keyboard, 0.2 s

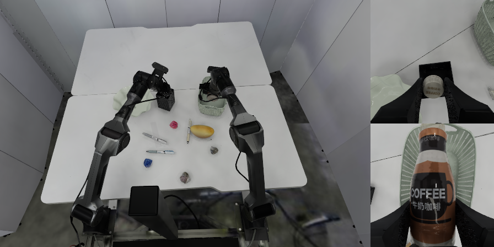R 127 814 667, 0 93 37, 99 6 -14, 56. L -123 799 695, 21 82 53, 87 9 -48, 30. Camera 963, -1 86 52, 100 1 0

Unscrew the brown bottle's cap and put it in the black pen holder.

R> x41 L> f1 x30
